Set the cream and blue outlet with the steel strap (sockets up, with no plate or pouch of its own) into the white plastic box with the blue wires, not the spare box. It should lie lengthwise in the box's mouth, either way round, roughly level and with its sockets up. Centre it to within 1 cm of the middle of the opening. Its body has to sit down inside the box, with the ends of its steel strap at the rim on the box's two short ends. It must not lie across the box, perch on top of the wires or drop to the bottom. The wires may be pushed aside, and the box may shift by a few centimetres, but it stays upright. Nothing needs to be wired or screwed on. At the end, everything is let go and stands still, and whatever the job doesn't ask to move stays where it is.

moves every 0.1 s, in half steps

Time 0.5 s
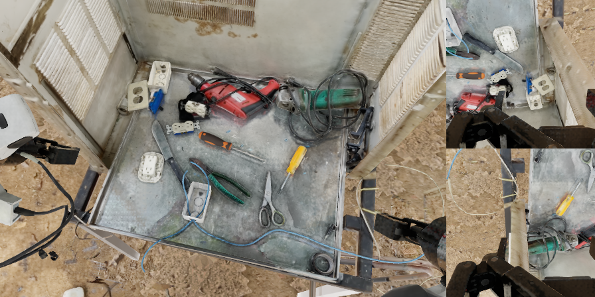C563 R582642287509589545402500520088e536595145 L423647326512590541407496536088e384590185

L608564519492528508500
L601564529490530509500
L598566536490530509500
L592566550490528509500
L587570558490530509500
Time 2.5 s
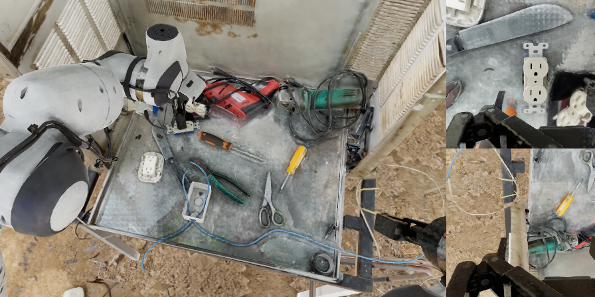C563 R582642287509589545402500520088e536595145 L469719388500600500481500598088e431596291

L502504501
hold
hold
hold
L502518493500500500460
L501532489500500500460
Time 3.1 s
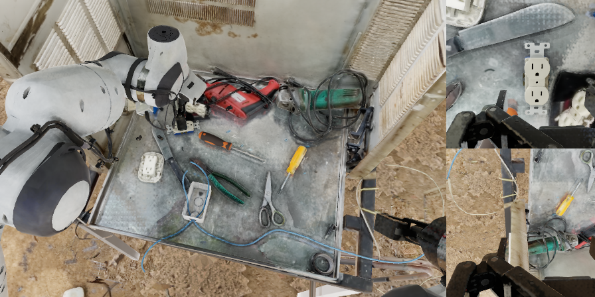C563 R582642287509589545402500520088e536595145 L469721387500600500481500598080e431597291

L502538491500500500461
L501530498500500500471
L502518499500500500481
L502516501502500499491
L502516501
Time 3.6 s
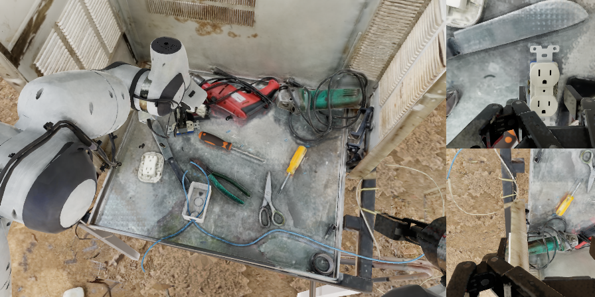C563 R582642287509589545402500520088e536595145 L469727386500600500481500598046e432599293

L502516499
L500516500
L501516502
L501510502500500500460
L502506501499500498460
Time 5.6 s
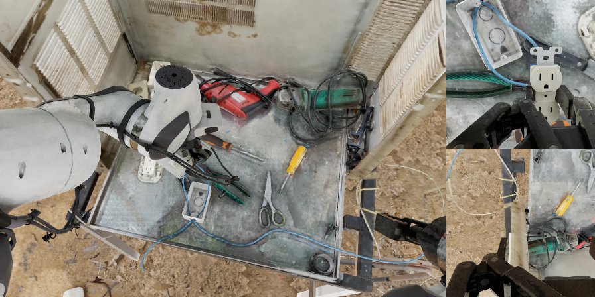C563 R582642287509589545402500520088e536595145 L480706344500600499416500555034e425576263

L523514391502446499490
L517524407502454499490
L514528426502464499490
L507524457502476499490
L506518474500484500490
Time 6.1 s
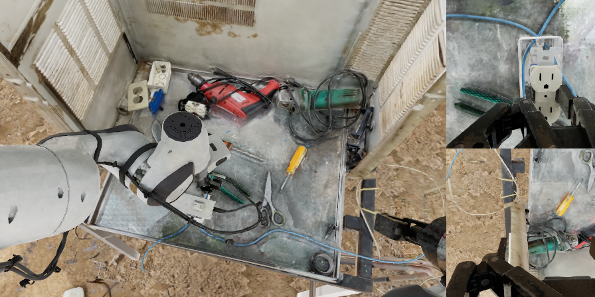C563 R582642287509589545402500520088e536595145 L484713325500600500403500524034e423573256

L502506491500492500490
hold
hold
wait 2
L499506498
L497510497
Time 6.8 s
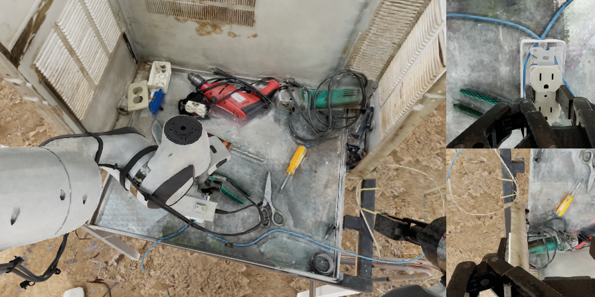C563 R582642287509589545402500520088e536595145 L484714324500600500402500522034e424573256

L497516497
L499514496
L499514496
L499510498
L500510500
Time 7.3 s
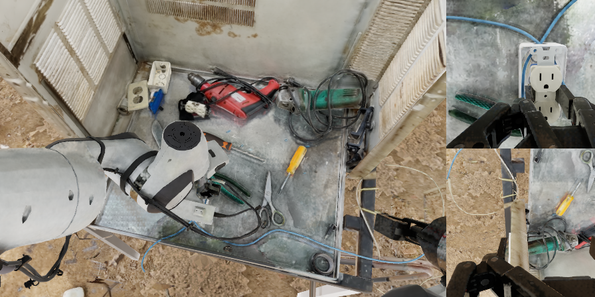C563 R582642287509589545402500520088e536595145 L483717323500600500402500521034e425574258

L500512500
L500516500
L502516499
L502516501
L502514501
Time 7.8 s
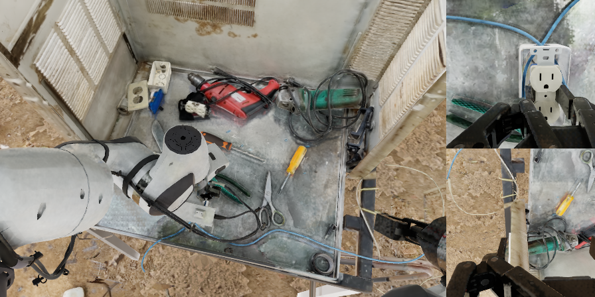C563 R582642287509589545402500520088e536595145 L483721323500600500402500521034e427575259

L501514502
L500510500
L500508500
L500508500
L502512501
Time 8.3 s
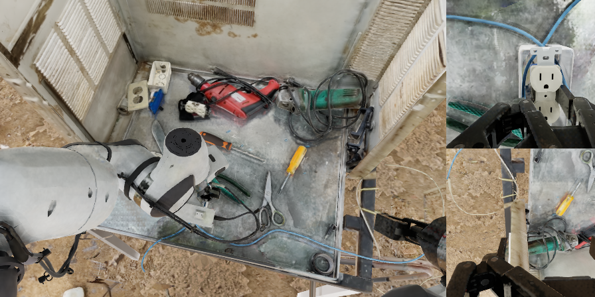C563 R582642287509589545402500520088e536595145 L483723323500600500402500521034e429576260

L502512501
L500508500
L500500500
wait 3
L500500500500500500514
L500498500500500500506
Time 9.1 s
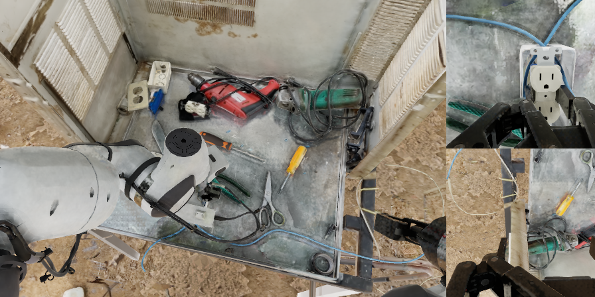C563 R582642287509589545402500520088e536595145 L484723323500600500402500521036e428576260

L500488500500500500506
L500478500
L498442499500500500540
L498414499500500500540
L496398499501500502540
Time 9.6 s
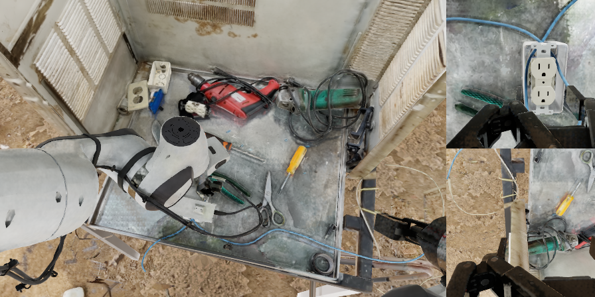C563 R582642287509589545402500520088e536595145 L484710323501600500402501522056e422573255

L496404499501500502536
L498448501501498502527
L498486499500498500518
L498510501500500500509
L501506502
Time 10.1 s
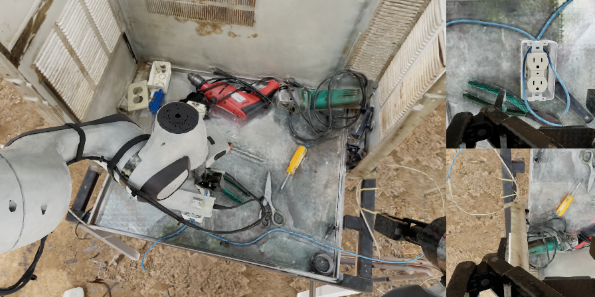C563 R582642287509589545402500520088e536595145 L483701323500600500402500521088e416570250

hold
hold
hold
hold
hold
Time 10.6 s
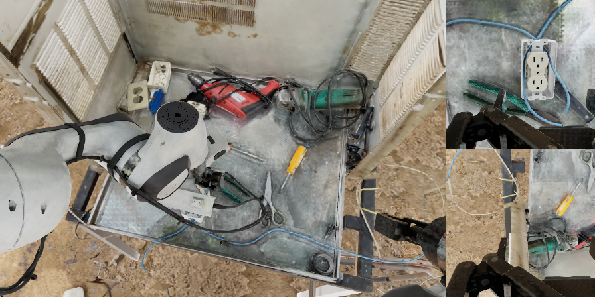C563 R582642287509589545402500520088e536595145 L483701323500600500402500521088e416570250

hold
hold
hold
hold
hold
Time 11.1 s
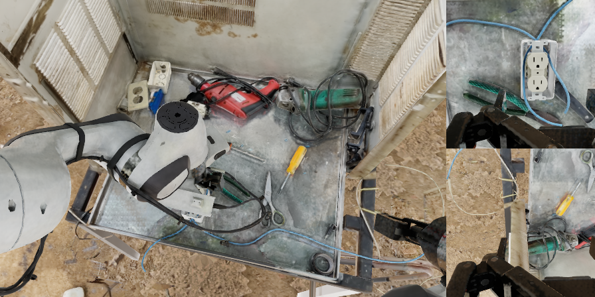C563 R582642287509589545402500520088e536595145 L483701323500600500402500521088e416570250

hold
hold
hold
hold
hold
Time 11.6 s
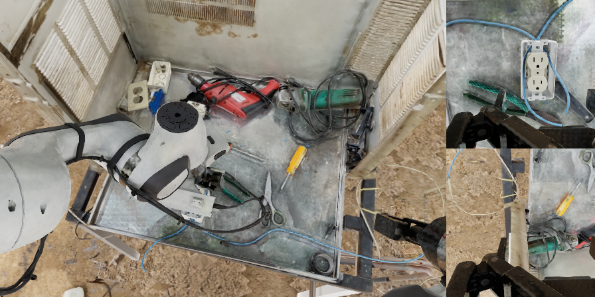C563 R582642287509589545402500520088e536595145 L483701323500600500402500521088e416570250

done
